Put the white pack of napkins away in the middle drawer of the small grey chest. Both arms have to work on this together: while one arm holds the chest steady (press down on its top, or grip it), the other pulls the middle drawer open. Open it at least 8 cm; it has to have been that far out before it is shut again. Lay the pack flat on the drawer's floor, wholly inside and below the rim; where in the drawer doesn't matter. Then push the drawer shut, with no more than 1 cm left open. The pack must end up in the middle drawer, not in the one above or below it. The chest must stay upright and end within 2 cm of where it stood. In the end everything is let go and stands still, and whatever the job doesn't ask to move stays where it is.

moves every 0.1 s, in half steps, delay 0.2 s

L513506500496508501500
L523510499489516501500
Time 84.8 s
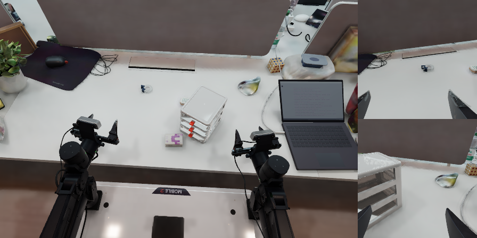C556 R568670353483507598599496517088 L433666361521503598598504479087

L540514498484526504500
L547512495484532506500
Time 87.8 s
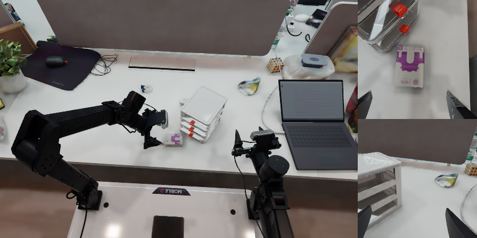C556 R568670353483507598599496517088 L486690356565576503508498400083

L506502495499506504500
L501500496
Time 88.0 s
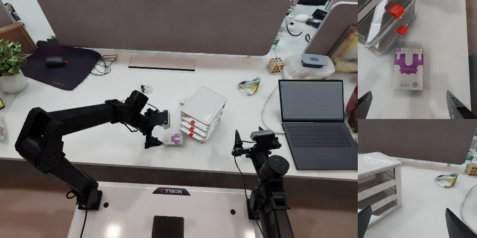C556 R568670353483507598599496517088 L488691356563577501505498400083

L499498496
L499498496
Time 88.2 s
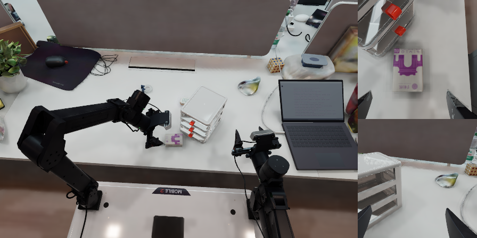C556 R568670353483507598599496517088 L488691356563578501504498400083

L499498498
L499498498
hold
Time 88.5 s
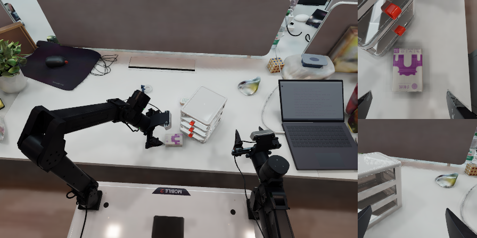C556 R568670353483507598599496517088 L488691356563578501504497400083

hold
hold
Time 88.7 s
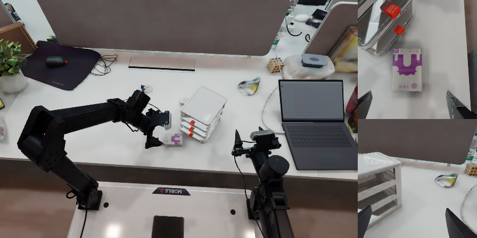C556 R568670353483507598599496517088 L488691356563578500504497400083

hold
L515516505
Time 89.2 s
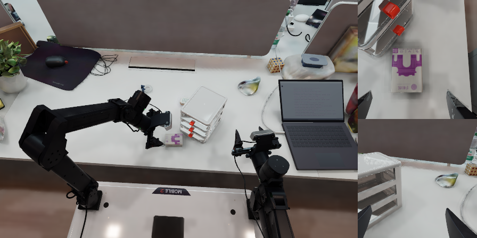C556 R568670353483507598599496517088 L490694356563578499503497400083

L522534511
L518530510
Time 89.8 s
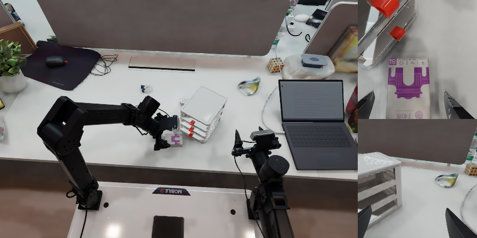C556 R568670353483507598599496517088 L495701358563578500504497400077

L508518502
L508518502
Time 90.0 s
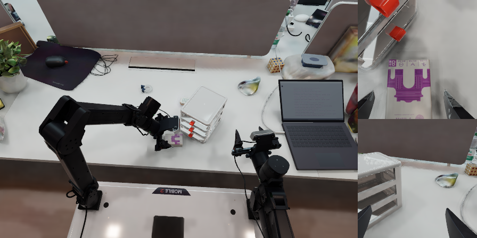C556 R568670353483507598599496517088 L496703358563578500504497400077

L506518502
L504512501
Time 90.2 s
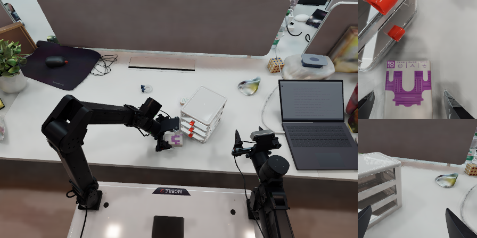C556 R568670353483507598599496517088 L497704358563578500504497400077

L501506502502496501460
L501504502502498501460
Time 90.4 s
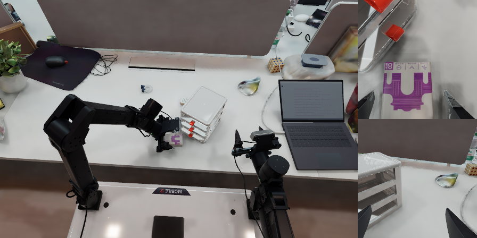C556 R568670353483507598599496517088 L497705358563578500504497400077

L499504502502498501460
L499502502500498500460
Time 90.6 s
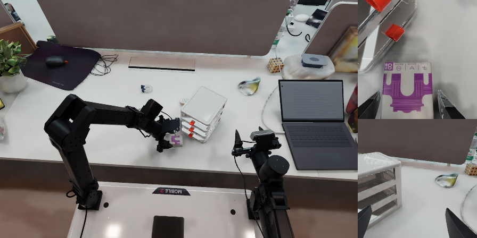C556 R568670353483507598599496517088 L497706358563578500504497400045

L499502502500498500460
L500502500500498500460
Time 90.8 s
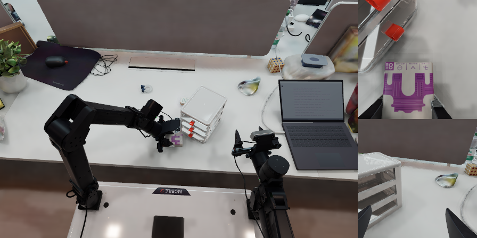C556 R568670353483507598599496517088 L497706358563578500504497400043

L500502500500498500460
hold
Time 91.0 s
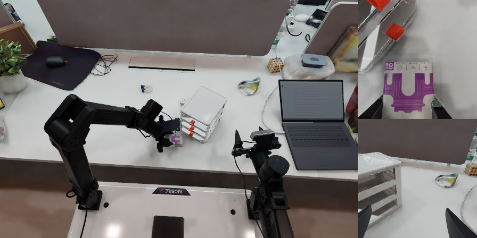C556 R568670353483507598599496517088 L497706358563578501505497400043

hold
hold
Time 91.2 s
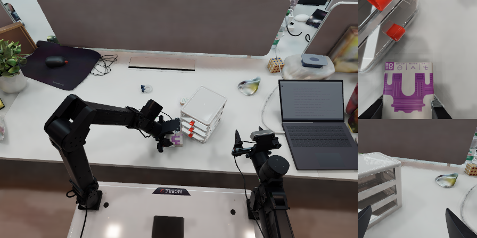C556 R568670353483507598599496517088 L497706358563578501505497400043

hold
L489480495500496500490
L481460488500490500490
L469468493500476500490
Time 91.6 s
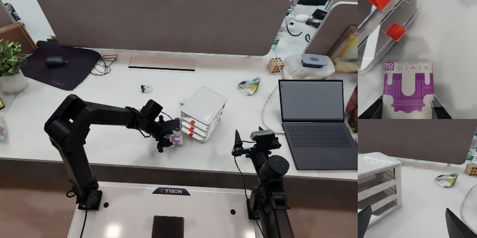C556 R568670353483507598599496517088 L497705358562578502506497400043

L462490501498466499490
L458504506498458499490
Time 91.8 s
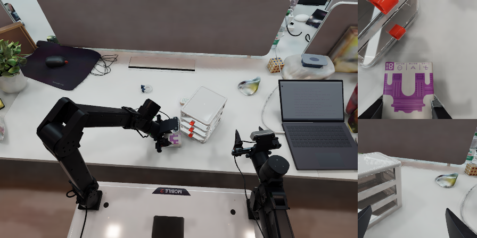C556 R568670353483507598599496517088 L494701357562578506512498401043

L461498513501456498490
L458492515503456497490
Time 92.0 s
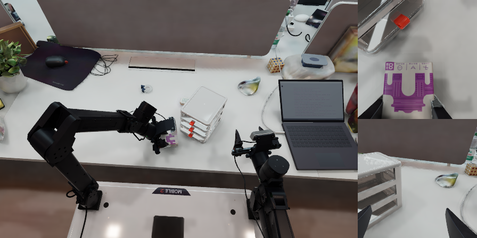C556 R568670353483507598599496517088 L490703356560579512524497403043

L455488511503456497490
L453484509501458498490
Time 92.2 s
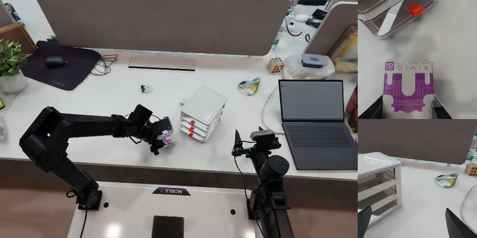C556 R568670353483507598599496517088 L487702356558579519534497406043

L452482508501458498490
L448484505501456498490
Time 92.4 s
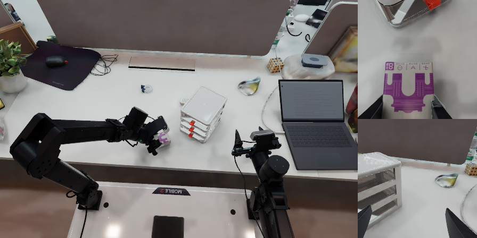C556 R568670353483507598599496517088 L481701357554579529549498413043

L445486502500456500490
L447496503498458499490
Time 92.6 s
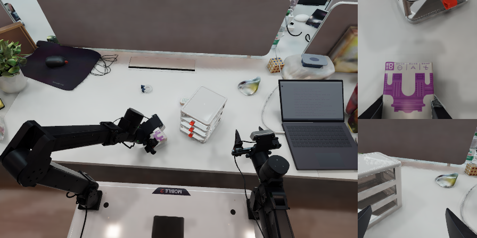C556 R568670353483507598599496517088 L478700357552578535557499418043

L453504503498464499490
L466508500498474499490
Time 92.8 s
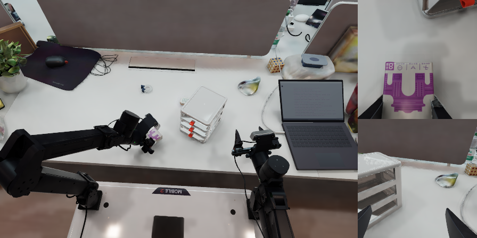C556 R568670353483507598599496517088 L473699357546578542568499427043

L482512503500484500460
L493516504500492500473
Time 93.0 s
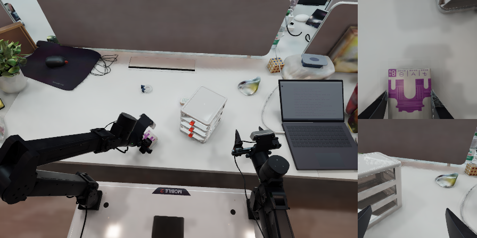C556 R568670353483507598599496517088 L468700357541578547576499435028

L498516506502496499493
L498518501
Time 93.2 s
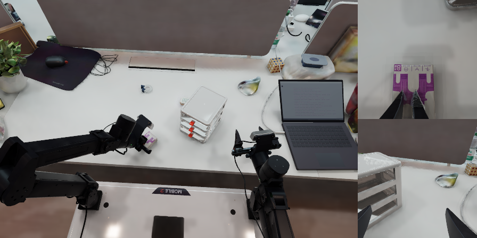C556 R568670353483507598599496517088 L467701357540578548578499437000

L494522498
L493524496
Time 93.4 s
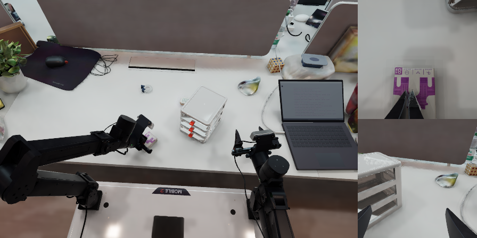C556 R568670353483507598599496517088 L468701358541577549578499438000

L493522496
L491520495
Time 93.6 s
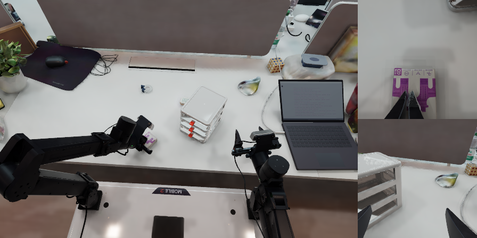C556 R568670353483507598599496517088 L468703358541576550578499438000

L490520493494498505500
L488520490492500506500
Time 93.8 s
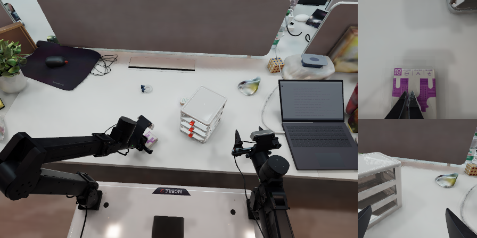C556 R568670353483507598599496517088 L468703358542575551578499438000

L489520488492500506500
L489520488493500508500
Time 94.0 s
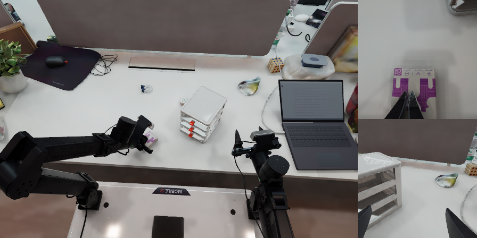C556 R568670353483507598599496517088 L469703359542575551578498438000

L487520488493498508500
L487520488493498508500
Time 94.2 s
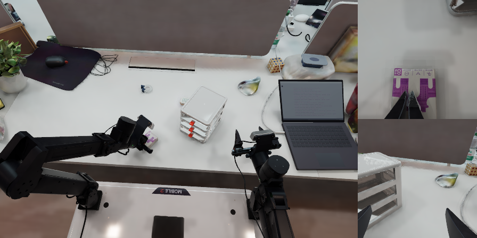C556 R568670353483507598599496517088 L469703359542575551578498438000

L487520488493498508500
L487520488492498506500
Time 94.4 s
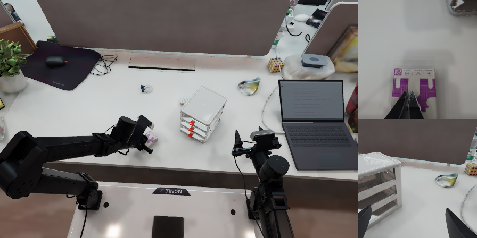C556 R568670353483507598599496517088 L469703359542575551578498438000

L487520488492500506500
L487520488492500506500
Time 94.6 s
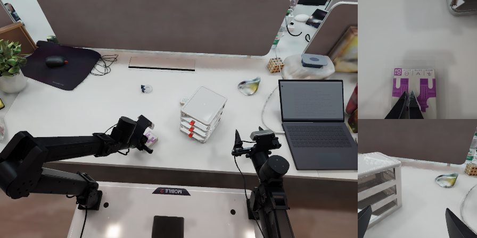C556 R568670353483507598599496517088 L469703359542575551578499438000

L487520488492500506500
L488520486491500508500
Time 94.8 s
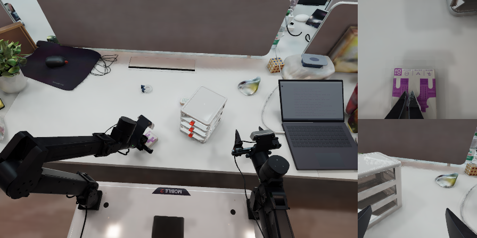C556 R568670353483507598599496517088 L469703359542575551578498438000

L487520488493500508500
L488520486493500508500
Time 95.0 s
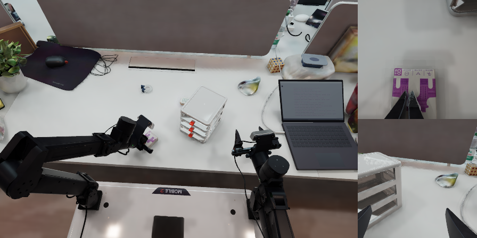C556 R568670353483507598599496517088 L469703359542575551578498438000

R484488518490496499482 L480494477493500508500
R468474538482494499482 L472470469493498508500
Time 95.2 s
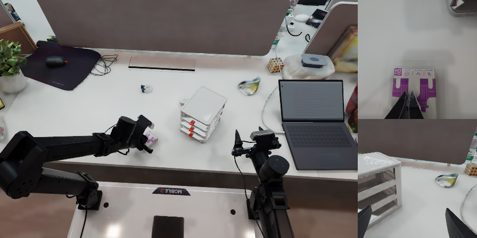C556 R568670353483507598599496517088 L469703359542575551578498438000

R460452551482492497464 L493458469499496502514
R459442554485492495473 L521450477508494494509
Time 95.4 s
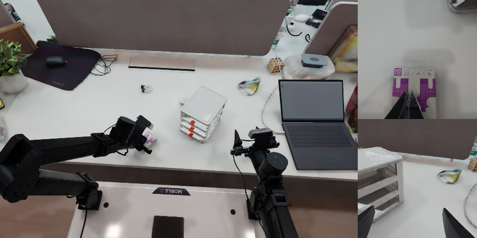C556 R564671356480517597598498520072 L466701355539578549579499439000

R460454551482492497485 L535448488511492491506
R458466548480492496479 L551462497514488488510
